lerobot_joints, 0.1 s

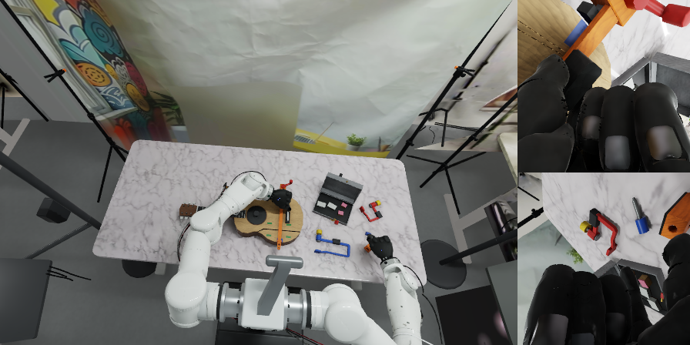R joints -140 -43 118 -96 -90 -11 -24, 333 -508 107, 30 7 -95, -94 -15 -31, 42, tips 9 -127 212, 25 -168 201, 12 -122 113, 25 -126 115, 25 -115 98. L joints 27 -84 -6 -38 113 -34 51, 517 -69 88, 15 3 -99, -3 -100 -3, 15, tips -9 153 187, 1 165 190, -9 130 109, -4 126 98, 9 126 85. Camera -80 13 1416, 50 3 -87, 7 -100 0
{"right_j1.pos": -140.2, "right_j2.pos": -42.5, "right_j3.pos": 117.7, "right_j4.pos": -96.1, "right_j5.pos": -89.6, "right_j6.pos": -10.8, "right_j7.pos": -24.2, "right_grip.pos": 46, "right_thumb_x.pos": 9.3, "right_thumb_y.pos": -127.3, "right_thumb_z.pos": 212.0, "right_index_x.pos": 25.1, "right_index_y.pos": -167.8, "right_index_z.pos": 201.1, "right_middle_x.pos": 12.3, "right_middle_y.pos": -121.8, "right_middle_z.pos": 112.7, "right_ring_x.pos": 25.3, "right_ring_y.pos": -125.8, "right_ring_z.pos": 114.8, "right_little_x.pos": 25.1, "right_little_y.pos": -115.0, "right_little_z.pos": 98.0, "left_j1.pos": 27.2, "left_j2.pos": -84.2, "left_j3.pos": -5.6, "left_j4.pos": -37.6, "left_j5.pos": 113.1, "left_j6.pos": -33.6, "left_j7.pos": 50.8, "left_grip.pos": 17, "left_thumb_x.pos": -8.8, "left_thumb_y.pos": 153.5, "left_thumb_z.pos": 187.4, "left_index_x.pos": 1.2, "left_index_y.pos": 165.5, "left_index_z.pos": 190.0, "left_middle_x.pos": -8.6, "left_middle_y.pos": 130.1, "left_middle_z.pos": 108.9, "left_ring_x.pos": -3.9, "left_ring_y.pos": 126.4, "left_ring_z.pos": 97.6, "left_little_x.pos": 8.6, "left_little_y.pos": 125.7, "left_little_z.pos": 85.1}

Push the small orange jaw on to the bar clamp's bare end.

{"right_j1.pos": -141.4, "right_j2.pos": -39.7, "right_j3.pos": 116.6, "right_j4.pos": -96.1, "right_j5.pos": -96.2, "right_j6.pos": -8.2, "right_j7.pos": -25.9, "right_grip.pos": 50, "right_thumb_x.pos": 9.7, "right_thumb_y.pos": -127.6, "right_thumb_z.pos": 211.9, "right_index_x.pos": 25.4, "right_index_y.pos": -167.2, "right_index_z.pos": 200.8, "right_middle_x.pos": 12.3, "right_middle_y.pos": -121.8, "right_middle_z.pos": 112.7, "right_ring_x.pos": 25.3, "right_ring_y.pos": -125.8, "right_ring_z.pos": 114.8, "right_little_x.pos": 25.1, "right_little_y.pos": -115.0, "right_little_z.pos": 98.0, "left_j1.pos": 27.2, "left_j2.pos": -84.2, "left_j3.pos": -5.6, "left_j4.pos": -37.6, "left_j5.pos": 113.1, "left_j6.pos": -33.6, "left_j7.pos": 50.8, "left_grip.pos": 0, "left_thumb_x.pos": -9.0, "left_thumb_y.pos": 153.8, "left_thumb_z.pos": 187.2, "left_index_x.pos": 1.1, "left_index_y.pos": 165.7, "left_index_z.pos": 190.1, "left_middle_x.pos": -8.6, "left_middle_y.pos": 130.1, "left_middle_z.pos": 108.9, "left_ring_x.pos": -3.9, "left_ring_y.pos": 126.4, "left_ring_z.pos": 97.6, "left_little_x.pos": 8.6, "left_little_y.pos": 125.7, "left_little_z.pos": 85.1}
